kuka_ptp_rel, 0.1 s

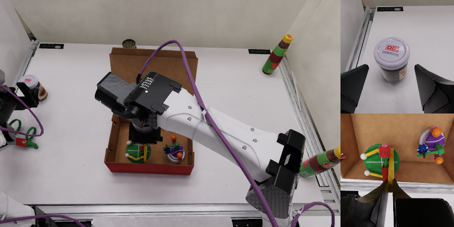R joints 59 117 118 -78 14 59, 229 48 164, 30 4 -95, -2 -100 -5, 7. L joints 31 109 43 58 31 4, 449 484 97, 99 1 -13, 1 -100 0, 79. Camera -1 5 702, 51 -4 -86, -2 -100 4

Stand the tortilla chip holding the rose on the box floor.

R: PTP_REL {A1 -0.05, A2 0.20, A3 -0.32, A4 0.21, A5 -0.12, A6 -0.02}
R: GRIP(0.0)
L: GRIP(79.4)
